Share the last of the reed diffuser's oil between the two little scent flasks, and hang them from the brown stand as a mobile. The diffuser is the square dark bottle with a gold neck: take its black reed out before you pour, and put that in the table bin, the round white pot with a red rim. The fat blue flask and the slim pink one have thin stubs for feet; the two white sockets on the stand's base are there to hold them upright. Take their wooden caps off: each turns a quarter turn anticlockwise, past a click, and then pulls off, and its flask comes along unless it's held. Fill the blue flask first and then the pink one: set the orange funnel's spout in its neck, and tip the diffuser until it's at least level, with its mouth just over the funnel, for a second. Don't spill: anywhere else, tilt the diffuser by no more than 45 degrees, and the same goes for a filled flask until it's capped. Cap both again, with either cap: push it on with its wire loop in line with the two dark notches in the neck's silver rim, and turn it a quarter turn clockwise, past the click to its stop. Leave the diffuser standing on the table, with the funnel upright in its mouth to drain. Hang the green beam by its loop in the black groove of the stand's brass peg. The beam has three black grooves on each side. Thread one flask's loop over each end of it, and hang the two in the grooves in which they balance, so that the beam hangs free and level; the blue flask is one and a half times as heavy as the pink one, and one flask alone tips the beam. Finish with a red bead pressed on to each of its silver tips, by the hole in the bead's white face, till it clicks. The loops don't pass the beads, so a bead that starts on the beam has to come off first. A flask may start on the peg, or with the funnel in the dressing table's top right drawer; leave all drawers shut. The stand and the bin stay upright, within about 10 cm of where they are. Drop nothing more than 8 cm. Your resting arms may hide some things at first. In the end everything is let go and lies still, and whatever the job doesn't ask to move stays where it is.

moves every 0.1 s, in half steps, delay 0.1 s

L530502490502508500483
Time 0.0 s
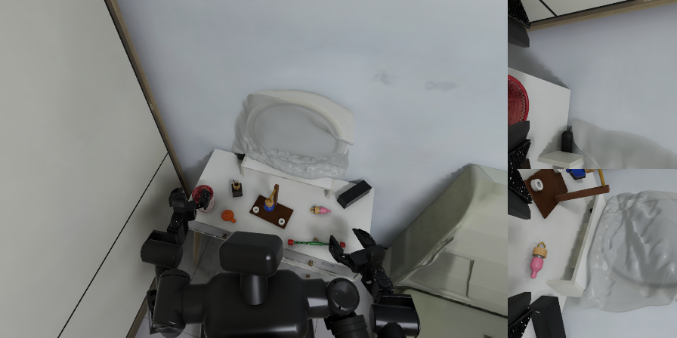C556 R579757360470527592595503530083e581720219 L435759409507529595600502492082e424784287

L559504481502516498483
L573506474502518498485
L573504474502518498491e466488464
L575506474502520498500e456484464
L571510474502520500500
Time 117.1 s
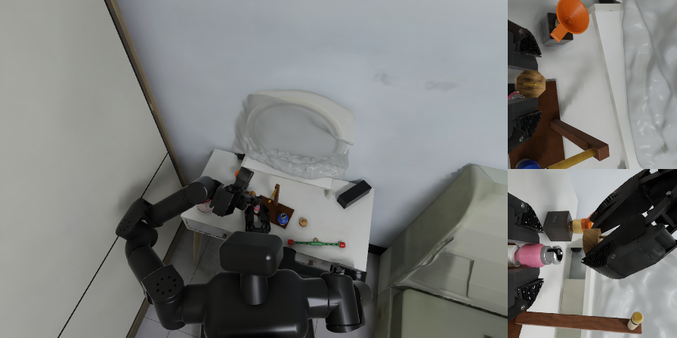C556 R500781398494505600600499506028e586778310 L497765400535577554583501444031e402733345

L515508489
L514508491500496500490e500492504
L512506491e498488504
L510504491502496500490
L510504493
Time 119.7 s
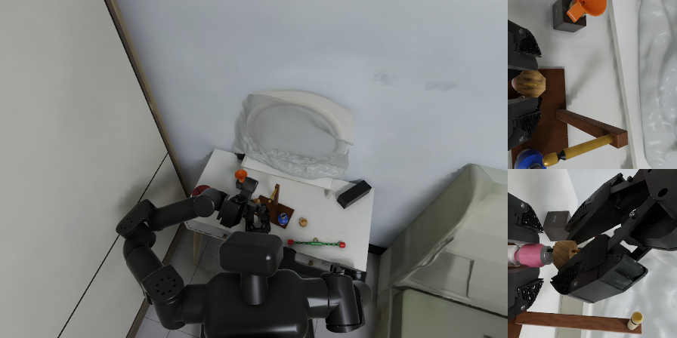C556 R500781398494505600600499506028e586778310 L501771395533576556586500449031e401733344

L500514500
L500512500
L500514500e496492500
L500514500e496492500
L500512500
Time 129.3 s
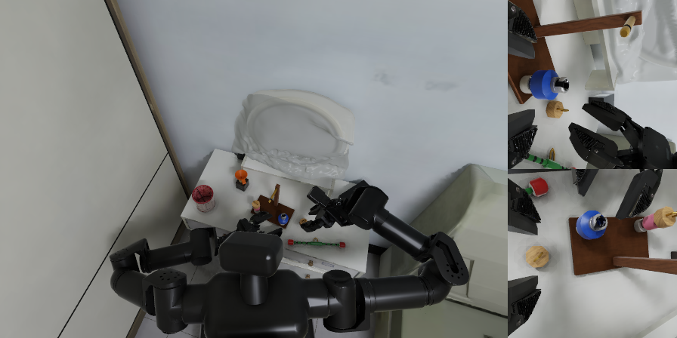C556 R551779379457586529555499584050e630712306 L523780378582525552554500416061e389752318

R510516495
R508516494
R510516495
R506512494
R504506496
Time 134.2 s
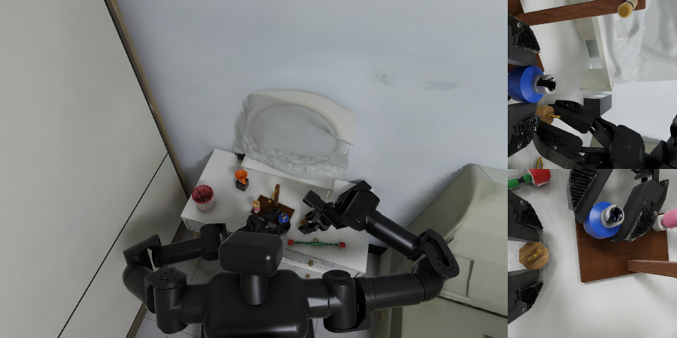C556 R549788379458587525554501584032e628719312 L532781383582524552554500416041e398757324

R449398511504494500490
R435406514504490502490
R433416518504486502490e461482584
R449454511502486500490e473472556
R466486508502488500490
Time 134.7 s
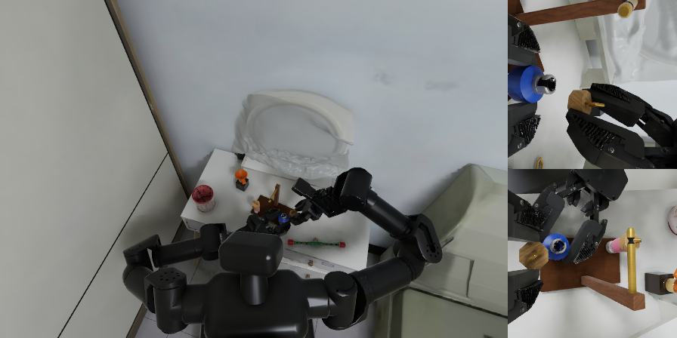C556 R536768380455587523546501589032e622720327 L532781383582524552554500416041e398757324

R476502501500488500490
R480502499500490500490
R482502497500492500490e500478504
R486500499500492500490e504470500
R490500499500494500490
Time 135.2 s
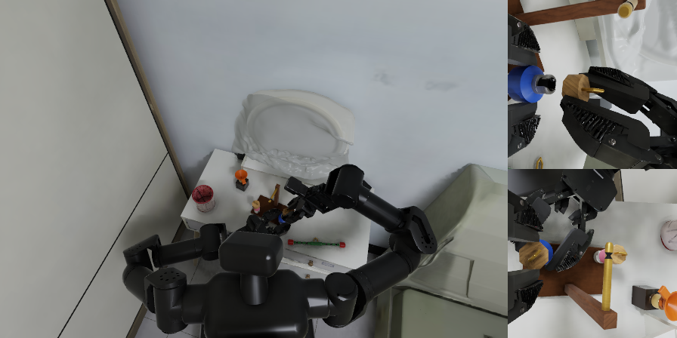C556 R530768381453586519539501592032e619718332 L532781383582524552554500416041e398757324

R488502499500494500490
R484502499500494500490
R488500499e498482504
R496498498e504480498
hold
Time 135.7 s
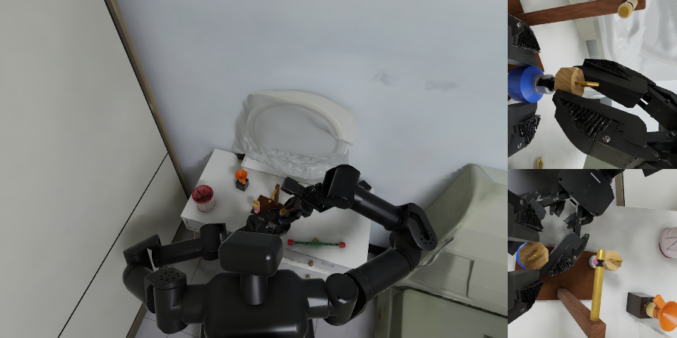C556 R527768381453586517535500594032e618715333 L532781383582524552554500416041e397757324

hold
hold
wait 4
R500506500
R502510502
R502512502
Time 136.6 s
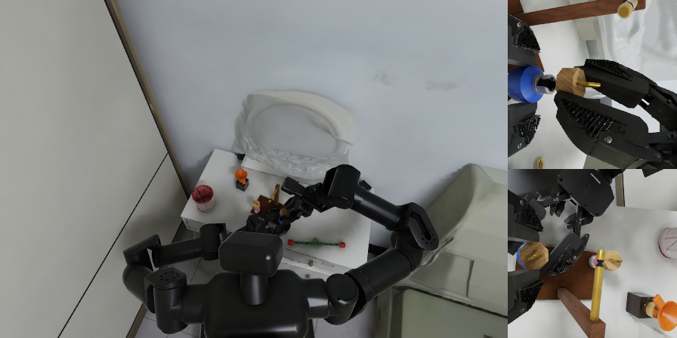C556 R527768381453586517535500594032e619714333 L532781383582524552554500416041e397757324

R502514500
R502516500500498498490e504488494
R502514500e504486494
R502512502
R502512502
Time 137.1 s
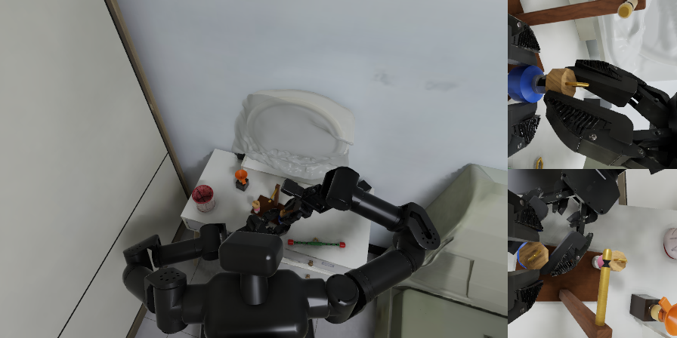C556 R527771381453587517534500594032e619713332 L532781383582524552554500416041e397757324

R500512500
R500514498
R500516500
R502514500
R502514500e504492494
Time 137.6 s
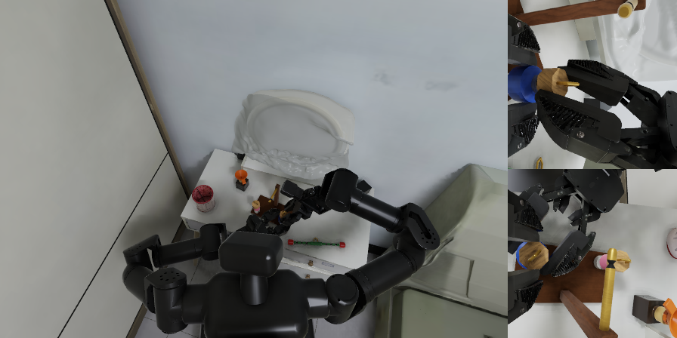C556 R527774381453587517534500594032e620714331 L532781383582524552554500416041e397757324

R502514500e504492494
R502514500
R502508500
R502506500
R500500500
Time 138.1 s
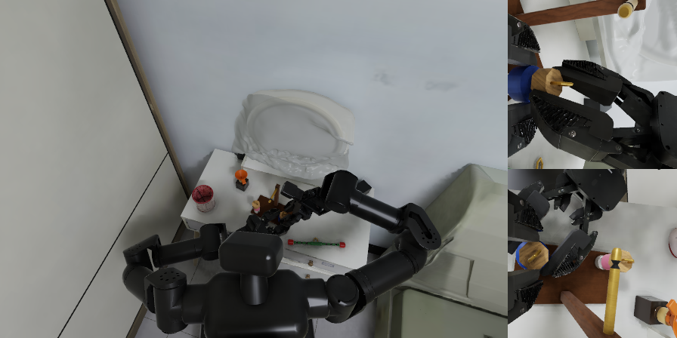C556 R527776381453587517534500594032e620713331 L532781383582524552554500416041e397757324

hold
hold
hold
hold
R500502500500514500490 L500500500500496500490
R502500500500530500490 L500500500500492500490
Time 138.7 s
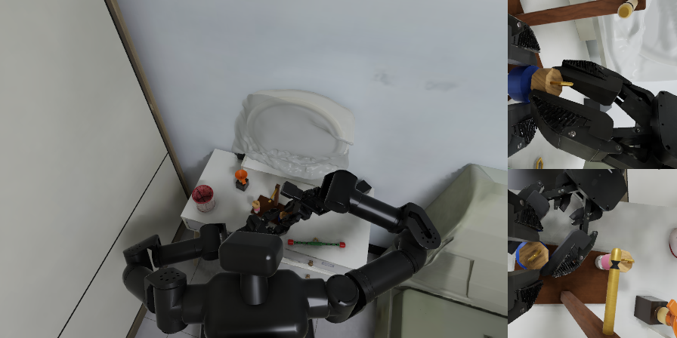C556 R527776381454587518536500593032e620713331 L532781383582524553554500416041e398757324

R502500502500534500490 L500500500500490500490
R502502502500534500490 L500500500500490500490
R502504502500536500490 L500500500500488500490
R502504500498536500490 L500500500500488500490
R502502500500534500490 L500500500500490500490
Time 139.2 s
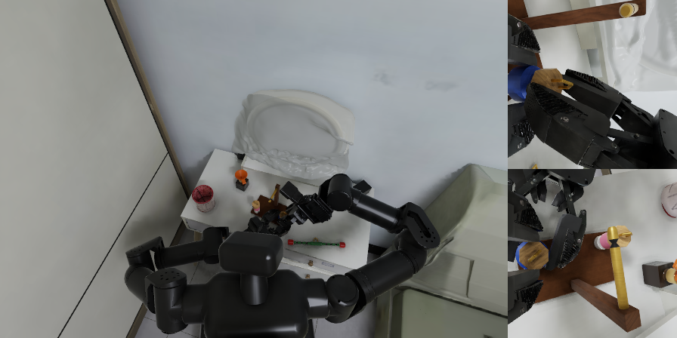C556 R527776381461587531563500578032e620714331 L532781383577524560562499421041e399760323

R502502500500534500490 L500500500500490500490
R502502500500536500490 L500500500500490502490
R502502500500536500490 L500500500500490502490
R502502500500534500490 L500500500500490500490
R502502498500534500490 L500500498500490500490
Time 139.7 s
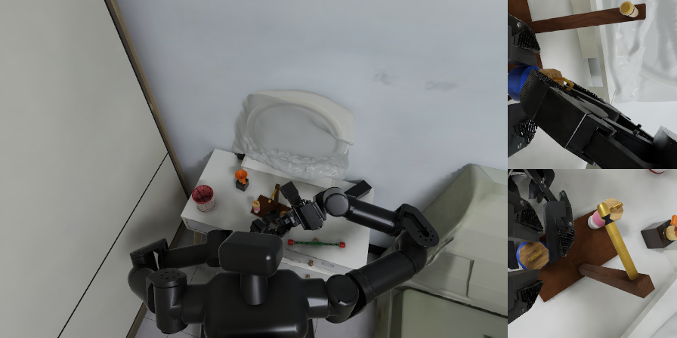C556 R528775382473587542584500554032e620715331 L531781384571524566568500427041e402762323

R502502498500536500490 L500500498500490500490
R502502498500536500490 L500500498500490500490
R502502498500534500490e489498517 L500500500500488500490
R502502498500534500490e485496521 L500500500500488500490
R502502498500536498490 L500500498500490500490
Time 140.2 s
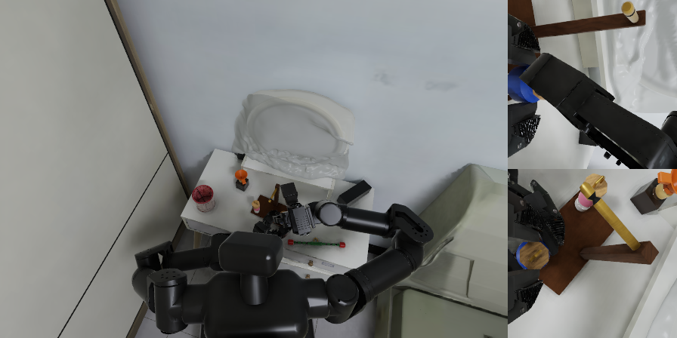C556 R528776382487587548597501525032e618717333 L531781384564524573575500434041e405765322

R502502498500536500490 L500500498500490500490
R500502498500524500490 L500500498500492500490
R500502498500514500490e489484517
R502502500500512500490e491474515 L500500498500498500490
R504500500500512498490 L500500498500496500490
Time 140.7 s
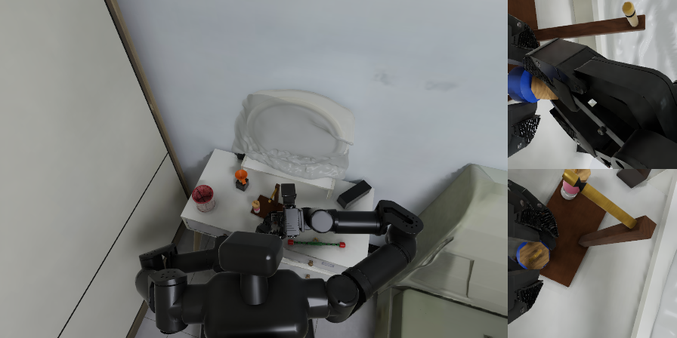C556 R528776382498587550600501502032e614717339 L531781384559524577579500439041e408767322

R502500500500512498490 Le510512491
R502500500500512500490 L500500500498496500490
R502500500500512500490e489474513
R502500500500512500490e487466515 L500500500500496500490
R500500500500500500490 L500500500500500500490
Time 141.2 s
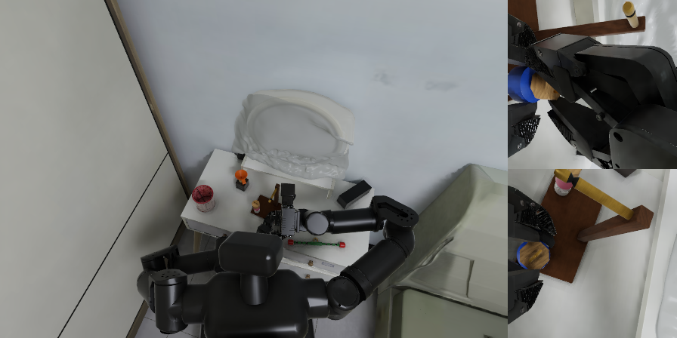C556 R528776381504587549600501492032e611713342 L531781384557524578581501441042e409769321

R500500500500500500490
L498498500
hold
hold
hold
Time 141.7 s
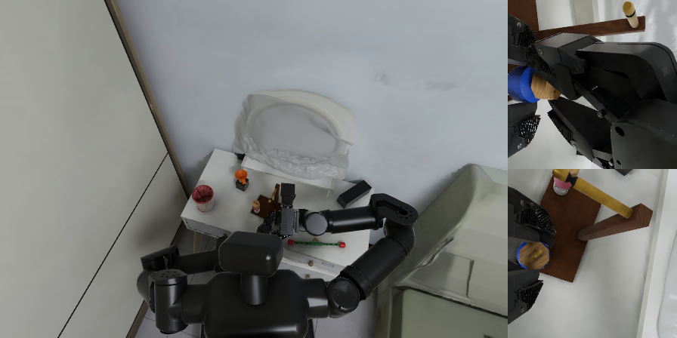C556 R528776381504587549600501491032e611710343 L531781384557524578581501441042e409769321

R500500500500500500516 L500498500500498500516
R500500500500500500516 L500498500500498500516
R500500500500500500514 L500498500500498500514
R500500500500500500507 L502490498500500498508
L504490498
L504488500
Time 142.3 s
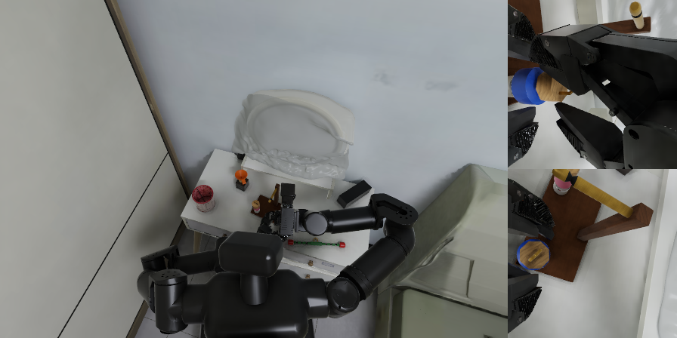C556 R528776381504587549600500490046e611710343 L530783384556525579581502442056e409769320

L504486500
L504486500
L504488500
L504488500
R499474486 L487482477
R498448470 L469474454
R495454482 L478480463
R514456495504488502494 L494488466494510496500
R534452496502476502494e556454425 L498488462488516497500
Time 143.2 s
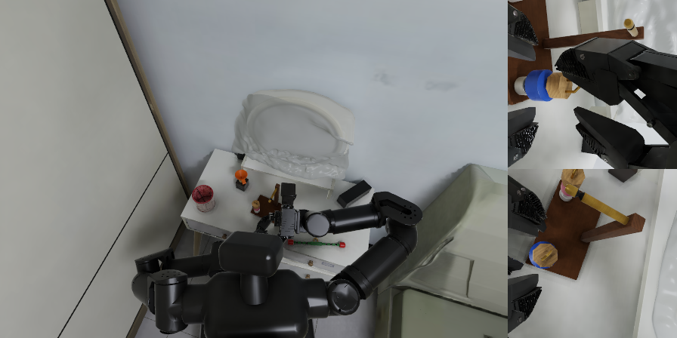C556 R528769377503587548600500492046e612704340 L526781378557526578580500441056e404767318

R544436506506470504495e566458400 L502488462484522497500
R551438511506468502500 L510486467482526497500
R537460510504480502500 L507488484488516499500
R539462512506478502500 L513486487488516501475
R546464503504468504500 L523492477482524501475
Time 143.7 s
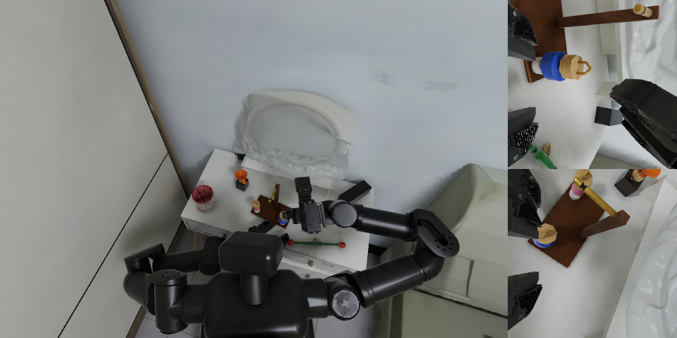C556 R538758377490586549599502517041e625700320 L527782370569537562569490428055e398761319

R558472503504466506500 L527488478480528501479e506482532
R556488497506466504500 L527492484480528505490e514484537
R557508489506466504500 L527490488484528507500
R557518483504464506500 L528488490488528509500
R559526479504464504500 L526490493497528510500
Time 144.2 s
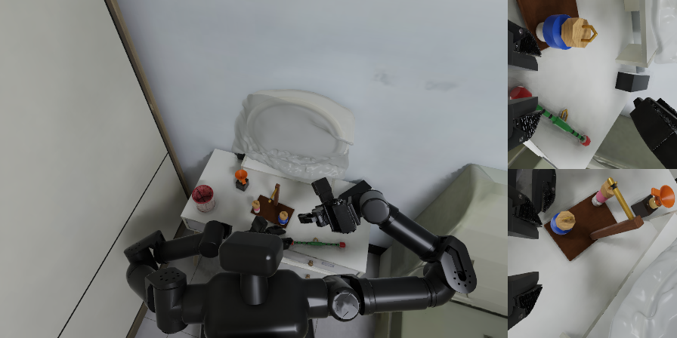C556 R551757375471584546587504549041e631707302 L533783363579550535550479416032e401757328

R557528477504466504500 L526490493503530512500
R555530473504466506500 L522492493507530516500
R552534469504464506500 L522492493511532515500
R552536465504460506500e484568403 L522492493511532515500
R556540459504454506500e478554389 L520494495513532517500
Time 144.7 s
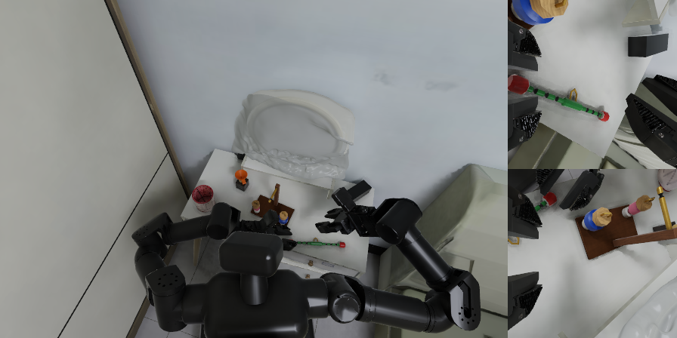C556 R565764371456581539570504571041e631718284 L538783360578560514528486405031e409748341

R563546452504450504500e471532385 L520494495513532515500
R571558440502446502500e472514393 L520494495513532515500
R576564434500444500500e475502415 L520496495513532517500
R577566438496450502500e483496449 L522496493513534517500
R542540468496476504500 L514494497509520510500e533478520
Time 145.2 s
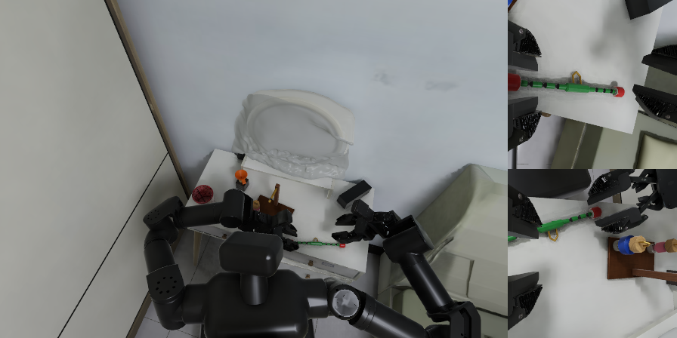C556 R578772363441577523538501593041e627724266 L542783358570571499501497400031e419738352

R533526484500484504500 L506494502504506502500e512498505
R533524482502478502500 L504496500
R539528482500480502500 L506494498
R521516489500490502500 L506494498
R518514493500492502500 L504494498
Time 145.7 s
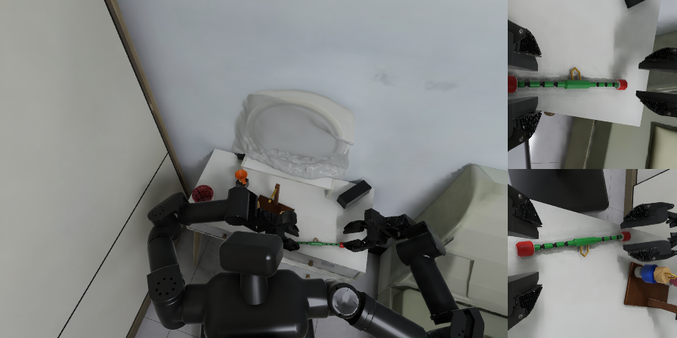C556 R587779358436576512520501598041e626724264 L543783358568574497495500400031e423736354

R518512491500488502500 L504496498
R520514491500488502500 L506494498
R516510493500492502500 L506494498
R514508495500494500500 L504494498
R512508497502492500500 L504494498
